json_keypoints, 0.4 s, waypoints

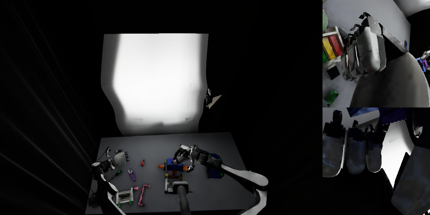R 439 -43 172, -11 92 -37, -88 9 47, 34, tips 30 105 75, 33 44 81, 25 75 10, 40 75 -2, 55 74 -17. L 554 385 33, 24 7 -97, 30 -95 1, 55, tips 33 -115 72, 34 -33 75, 16 -73 11, 31 -72 -4, 44 -72 -18. Camera -56 55 1193, 70 -2 -71, -4 -100 -2
{"right": {"points": [451.7, -153.8, 216.4, 462.8, -45.6, 158.8, 415.4, -40.7, 184.2], "thumb": [30.4, 105.0, 75.3], "index": [32.8, 44.1, 81.1], "middle": [24.8, 74.8, 9.9], "ring": [40.1, 74.7, -1.6], "little": [55.1, 74.2, -17.5]}, "left": {"points": [525.8, 377.1, 149.0, 565.5, 349.5, 32.9, 543.0, 421.1, 32.4], "thumb": [32.5, -114.7, 71.9], "index": [33.9, -33.4, 75.3], "middle": [16.2, -72.7, 10.9], "ring": [30.5, -72.4, -3.5], "little": [43.9, -71.9, -17.8]}}

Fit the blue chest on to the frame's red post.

{"right": {"points": [451.8, -153.6, 216.5, 447.9, -43.9, 167.0, 430.3, -42.1, 176.4], "thumb": [30.5, 104.9, 75.3], "index": [32.8, 44.2, 81.1]}, "left": {"points": [526.0, 377.0, 149.4, 567.9, 342.6, 33.4, 541.0, 427.8, 32.8], "thumb": [32.2, -116.3, 72.1], "index": [33.8, -32.3, 75.5]}}
